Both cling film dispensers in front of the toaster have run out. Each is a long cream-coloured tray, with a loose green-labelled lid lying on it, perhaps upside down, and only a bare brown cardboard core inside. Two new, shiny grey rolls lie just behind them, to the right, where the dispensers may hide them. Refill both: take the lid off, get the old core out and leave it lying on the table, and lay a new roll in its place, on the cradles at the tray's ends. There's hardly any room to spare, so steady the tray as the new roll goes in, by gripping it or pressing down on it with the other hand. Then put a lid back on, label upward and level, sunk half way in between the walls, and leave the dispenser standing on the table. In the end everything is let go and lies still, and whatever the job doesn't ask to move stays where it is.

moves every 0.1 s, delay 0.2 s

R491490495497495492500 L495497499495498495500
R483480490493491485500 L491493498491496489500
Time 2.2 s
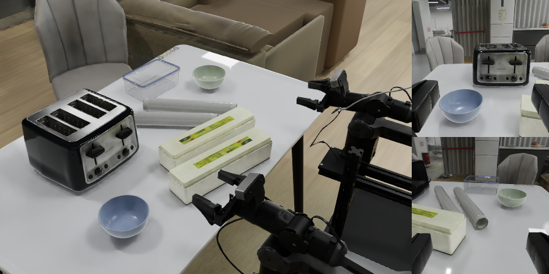C537 R576692566414513549549499587088 L501684449417494555555505584088

R470468486491486479500 L486487501487495484500
R462459484491484478500 L484483503485496481500
R452464482492483476500 L482482509485499480500
R447470480493482475500 L481483513485501479500
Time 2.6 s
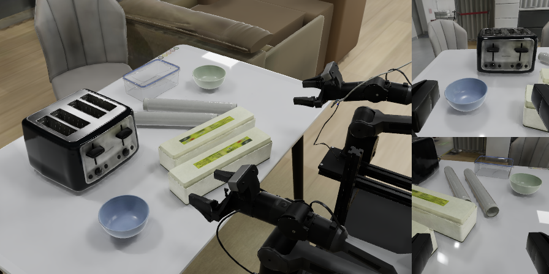C537 R571689563414534538540498592088 L498682449415512551552507585088

R443480477494482475500 L479482520486505479500
R441486474495481475500 L478481524488509479500
R448492473495484479500 L479481526493512481500
R456496474497486483500 L482481529497515484500
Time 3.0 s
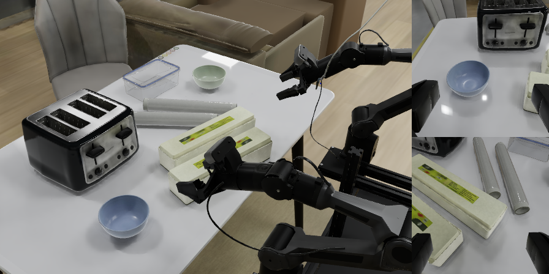C537 R551683556426566514517498599088 L491677453423545546555509583088

R474495483498491491500 L491485522500512491500
R489490491499495497500 L498490513501507496500
R498487496 L504494508502504498500
R500486497 L505493506503503499500
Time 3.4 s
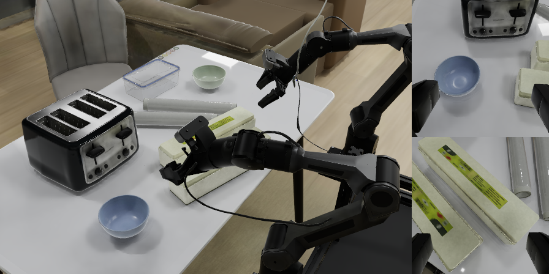C537 R540686550437578503505499600088 L485675459436558550564504576088

R501486498 L505492506503503499500
R501486498 L505492506503502499500
R501486498 L506492506503502500500
R500486498 L506492506504502500500
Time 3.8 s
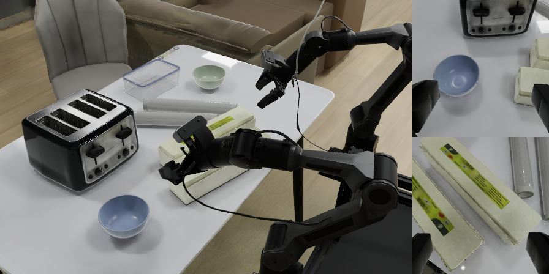C537 R540686550438578503504499600088 L485674459436558551565505576088

R501485499 L505492505504502499500
R501486499 L505493505503502499500
R501486499 L506493506503502499500
R500485498 L506493506504502499500
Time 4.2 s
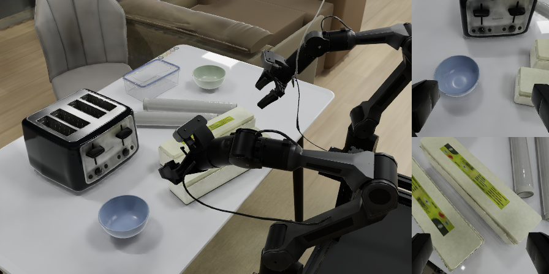C537 R540686550438578503504499600088 L485674459436558551565505576088

R500485498 L505493506504502500500
R491486487500491501500 L505493506503502500500
R481486477500482500500 L506493506503502499500
R473486465500474500500 L505493505504502499500
R469485458500469501500 L505493506504502499500
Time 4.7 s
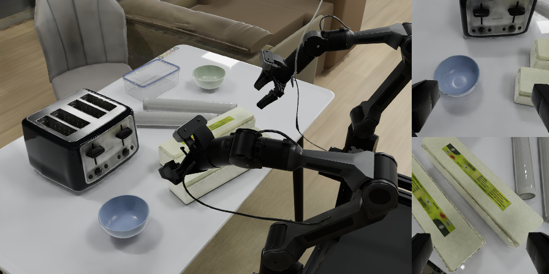C537 R537686547439579499497499600088 L485674459436558550565505576088

R468486454499466503500 L506493507504502499500
R469486452498465506500 L506493506503502499500
R472498453497467507500 L505493506503502499500
R475510454496469508500 L505493505503502500500
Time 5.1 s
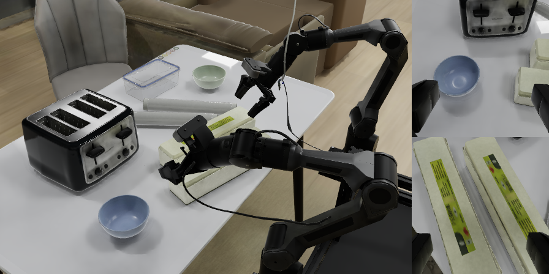C537 R525688535444580478463499593088 L485674459436558551565505576088

R484517467496479507500 L506492506503502500500
R491517479496488507500 L506492506504502500500
R498503487496495505500 L505493506504502499500
R501489490496497504500 L505493506503502499500
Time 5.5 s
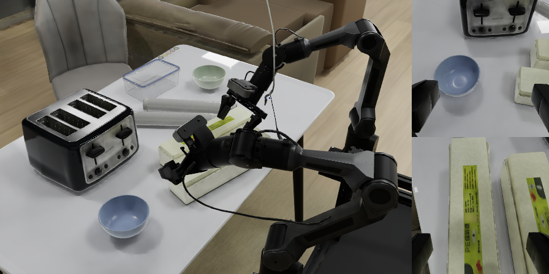C537 R518700526449578464441499581088 L485674459436558550565505576088

R502479490496498504500 L505493506504502499500
R503477490496498504500 L505493506504502499500
R503477490495498503500 L506493506503502500500
R503477489495497503500 L506493506503502500500
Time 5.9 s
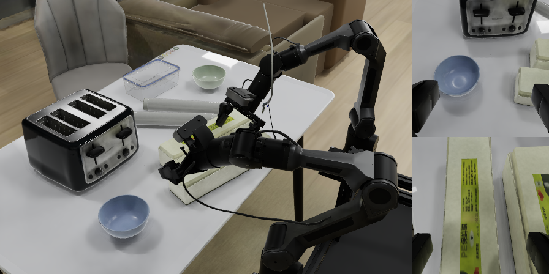C537 R518703526449578464440498580088 L485674459436558551565505576088

R504477489495497503500 L505493505504501499500
R504477490495497503500 L505493505504501499500
R504478490495498503500 L505493506504502499500
R504478490495498503500 L505493506504502499500
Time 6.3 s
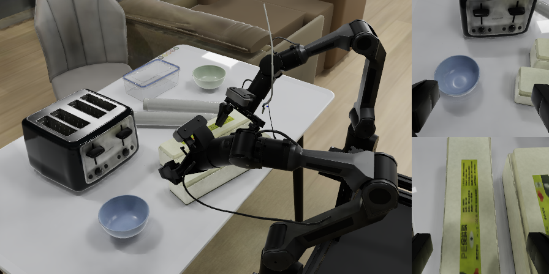C537 R518703526448578464440498580088 L485674459436558551565505576088

R504478490496498503500 L505493506504502499500
R504477490496498503500 L506493506503502499500
R504477490496498503500 L506493506503502499500
R500500500500500500500 L506493506503502499500
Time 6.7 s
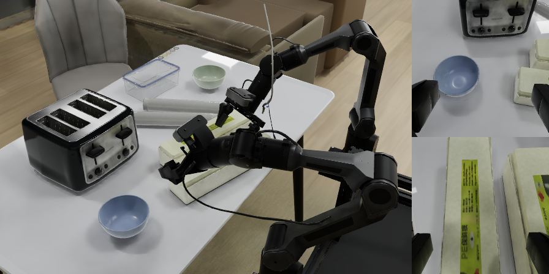C537 R518703526448577464440498580088 L485674459436558551565505576088

L505492505504502500500
R501495498 L505492506504502500500
R503485494498498502500 L506493506503502499500
R503479493497498503500 L506493506503502499500
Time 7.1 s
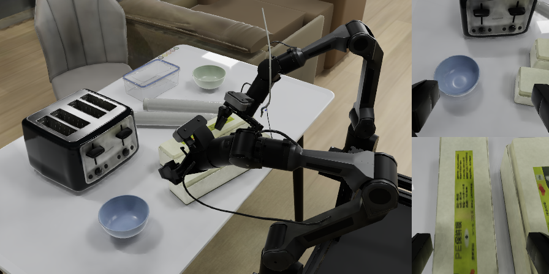C537 R517709528450580466442497581088 L485674459436558551565505576088

R503479493497498503500 L505493505503501499500
R503479493497498502500 L505493506504502499500
R503478492497498502500 L505492506504502500500
R503478492497498503500 L506492506504502500500
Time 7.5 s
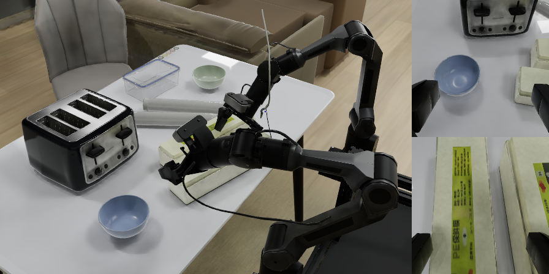C537 R517709528449580467442497581088 L485674459436558550564505576088

R503478492496498503500 L506493507503502500500
R503478491496497503500 L505493506503502499500
R503478491496498503500 L505493506504502499500
R503478491496498503500 L505492505504502500500
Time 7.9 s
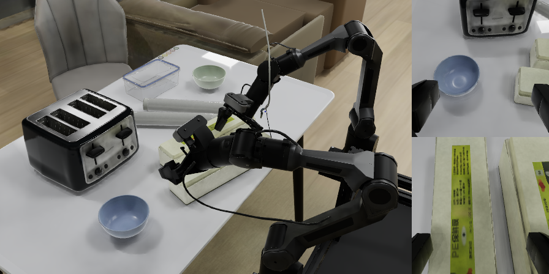C537 R517709528449580467442497581088 L485674459436558550565505576088

R503478491496498502500 L505492506504502500500
R503478491496498503500 L505493506503502499500
R503477491496498503500 L505494506503502499500
R503478491496498503500 L505493506504502499500
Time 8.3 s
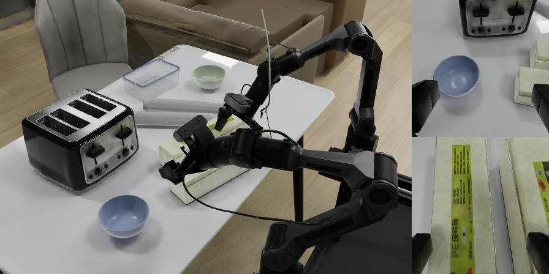C537 R517709528449580467442497581088 L485674459436558551565505576088

R502478491496498503500 L505492505504501500500
R502477491496498503500 L506493506504502500500
R503477491496498503500 L505493506504502499500
R503477491496498503500 L505494505503501499500
R502477491496498503500 L505494506503502499500
R503477491496498502500 L505493505503501499500
R503477491496498503500 L505493505504502500500
R502477491496498503500 L505492506504502500500
R502477491496498503500 L505493506504502500500
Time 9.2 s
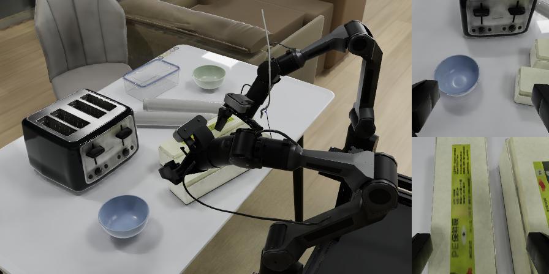C537 R517709528449580467442497581088 L485674459436558550565505576088

R503477491496498503500 L505494506503502499500
R503477491496498503500 L505494506503502499500
R503477491496498503500 L505493506504501499500
R502477491496498503500 L505493505504501499500
R503477491496498503500 L505493505503501500500
R503479492496498502500 L505493505503502500500
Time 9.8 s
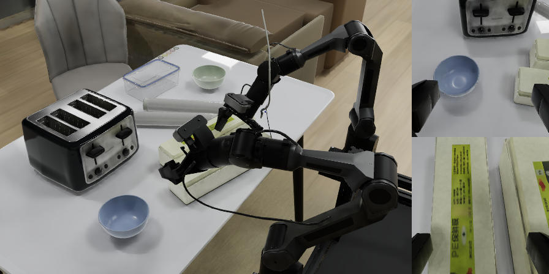C537 R517709528449580467442497581088 L485674459436558551565505576088

R502479492496498502500 L505493505503502500500
R502479492496498502500 L504493505503502500500
R502479492497498503500 L505493506504502499500
R502479492497498503500 L505493506504502499500
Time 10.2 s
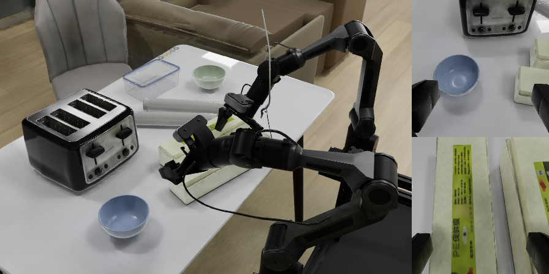C537 R517709528450580467442497581088 L485674459436558550565505576088

R502479492497498503500 L505492506504502499500
R502480493497498503500 L505493506504502500500
R502480493497498503500 L506492506504502500500
R502479493497498503500 L506493506503502500500
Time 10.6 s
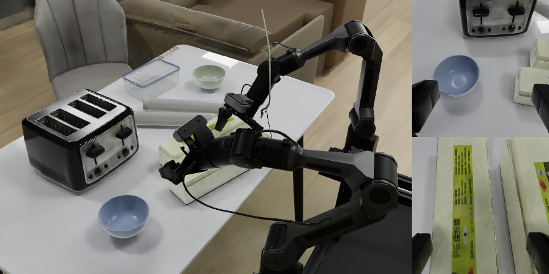C537 R517709528450580467442497581088 L485674459436558551565505576088

R502479493496498503500 L505493506503502499500
R502480493496498503500 L505494505503501499500
R502480493497498503500 L505493505504501499500
R502480492497498502500 L505493505504502499500
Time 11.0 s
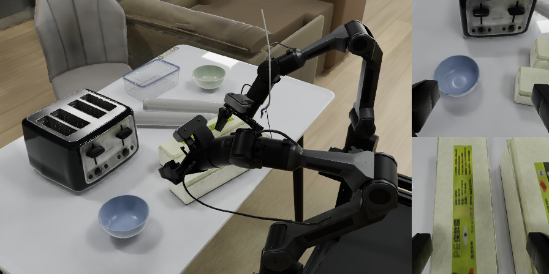C537 R517709528450580466442497581088 L485674459436558550565505576088

R502480493497498502500 L505493506503502500500
R502480494497498502500 L505493507503502500500
R502480494497498502500 L505493506504502499500
R502480493497498502500 L504492505504501500500
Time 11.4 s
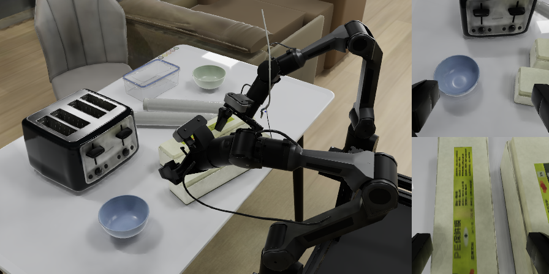C537 R517709528449579466442497581088 L485674459436558550565505576088

R502481493497498503500 L505492505504502500500
R502481494497498503500 L505492506504502500500
R502481494498498503500 L505493506504502499500
R502481494497498502500 L505494506503502499500
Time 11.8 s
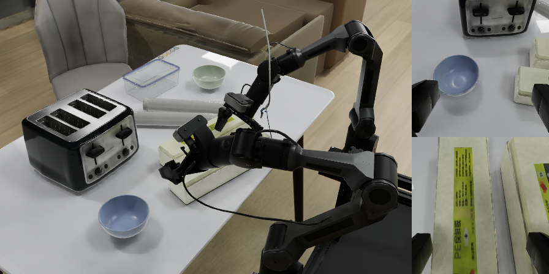C537 R517709527450579466442498581088 L485674459436558551565505576088

R502481494497498502500 L505493506503502499500
R502481494497498502500 L505493506504502499500
R503481493497498502500 L505492505504501500500
R503481493497498503500 L506492505504502500500
R502481494497498503500 L505493506504502499500
R502481494498498502500 L505494506503502499500
R502481494497498502500 L506494506503502499500
R502481494497498502500 L506493506504502499500
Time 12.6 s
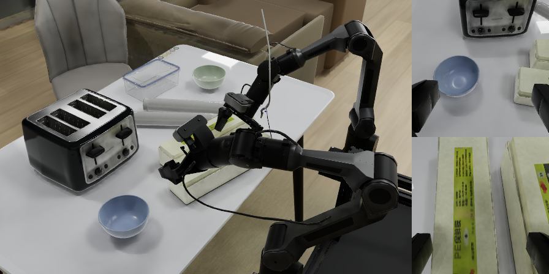C537 R517708527450579466442497581088 L485674459436558551565505576088

R502481494497498503500 L505493505503501499500
R502480493497498503500 L505493505503501499500
R502481493497498502500 L505493505504501499500
R503481493497498502500 L505492506504502500500
R502480494497498502500 L505492506504502500500
R502481494497498503500 L505493506504502500500
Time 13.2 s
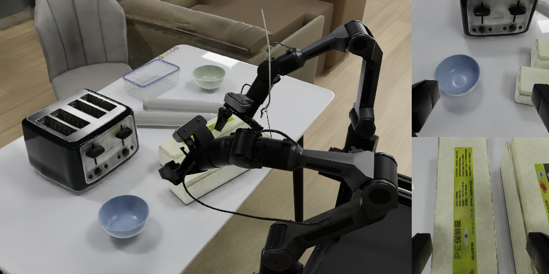C537 R517709527450579466442498581088 L485674459436558550564505576088

R502481494497498503500 L505493506503502500500
R502481493497498502500 L505493506503502499500
R503481493497498502500 L505493506504502499500
R503481493497498502500 L505493506504502500500
R502481494497498502500 L505493506504502500500
R502481494497498502500 L505493506503502499500
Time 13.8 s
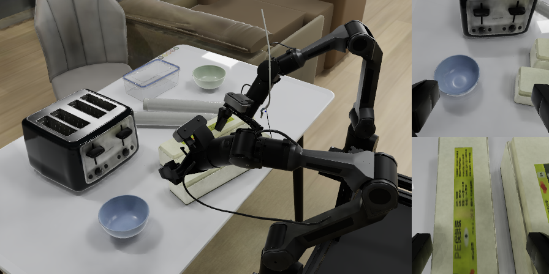C537 R517708527450579466442497581088 L485674459436558551565505576088

R502481494497498503500 L505494506503502499500
R503481494497498503500 L505493506504502499500
R503481493497498502500 L505492505503502500500
R503481493497498502500 L506492506504502500500
R502481493497498502500 L506493506504502499500
R499475488497497502500 L505493506503502499500
R494463477497496500500 L505493506503502499500
R492459473498496499500 L506493506504502499500
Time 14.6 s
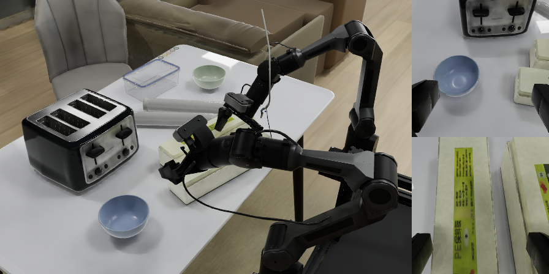C537 R517708527449579466442498581088 L485674459436558551565505576088

R497468479498497499500 L505493505504502500500
R503480488498498499500 L505493505503502500500
R504486494 L506493506503502499500
R503486496 L506494506504502499500
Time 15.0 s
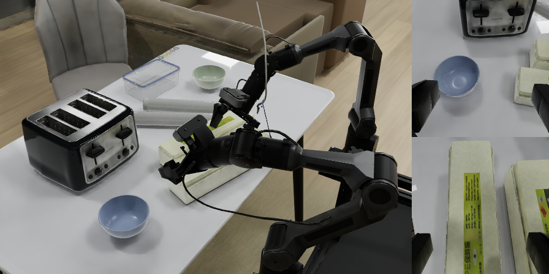C537 R514701522451580465440499580088 L485674459436558551565505576088

R503485496 L505494505503501499500
R503485496 L505494505503501499500
R503484496 L505494505504501499500
R503484496 L505493506504502499500
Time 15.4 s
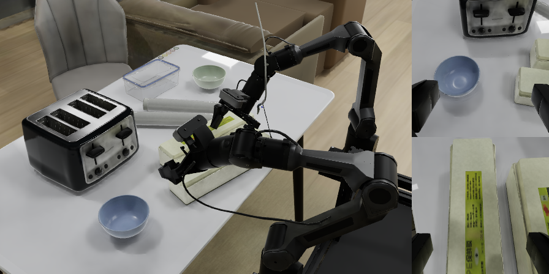C537 R514702522451580465440499580088 L485674459436558550565505576088

R503485496 L505493506504502500500
R503485496 L506493506504502500500
R503484496 L506493506503502499500
R503484496 L505494506503502499500
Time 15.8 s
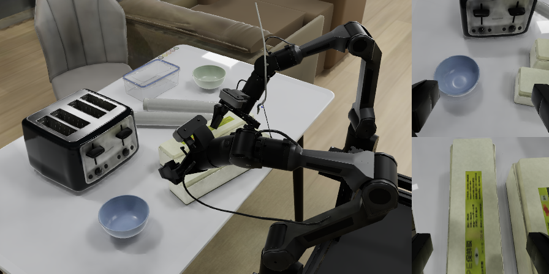C537 R514702522451580465440499580088 L485674459436558551565505576088

R503484496 L505494506503502499500
R503485496 L505493506504502500500
R500491490504497493500 L508501511500504494482
R496498486510497485500 L512510517497507489482
R496507487513498481500 L515516520494509485492
R499516493513500482500 L517520519491509484500
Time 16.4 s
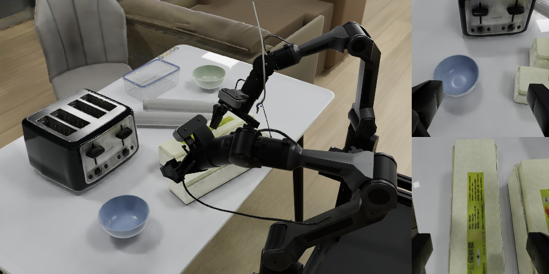C537 R513701519457584467438499579088 L485676460440562551567504574071

R501512498509501489500 L518521518489509484500
R501505501505501497500 L518523516487508484500
R501496501 L518521513485507486500
R501491501 L518520511484506487500
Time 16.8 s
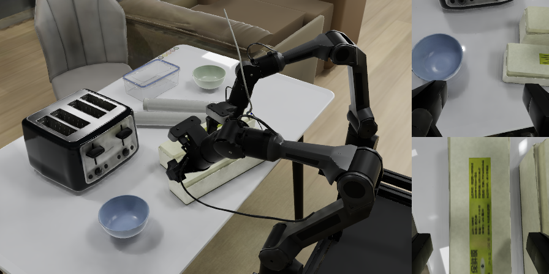C537 R512709517472593477439501579088 L488684465455576546573502568071

R501490500 L514511506489504491500
R502490500 L511503502495502494500
R502490500 L509497500499501497500
R501490501 L509496499
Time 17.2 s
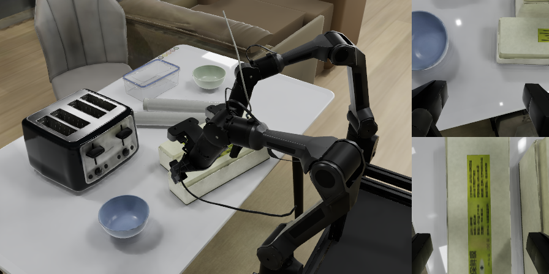C537 R512709518472593478439501579088 L491690469466587535577504564071

R501490501 L509495499
R501490501 L509495499
R501490501 L509495499
R501490501 L508495499
R501490500 L508495499
R501491500 L508495499
R501493500 L508495499
R501494499 L508495499
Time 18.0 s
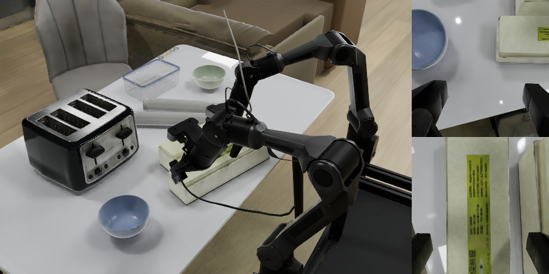C537 R512709518471593478439500579088 L491691469467588535577504564071

R501494499 L508495499
R501494500 L508496499
R501494500 L506496499
R501494500 L503497500
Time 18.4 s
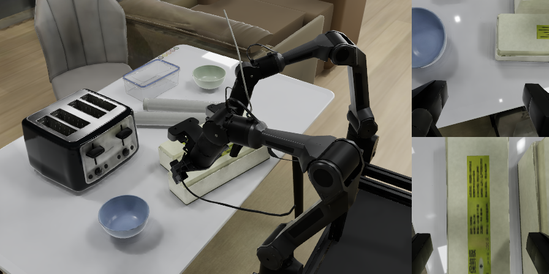C537 R512709518471593478439500579088 L492690468468588535577503563071

R501494500 L502498501
R501494500 L502498501
R501495500 L502498501
R501497500 L502498501
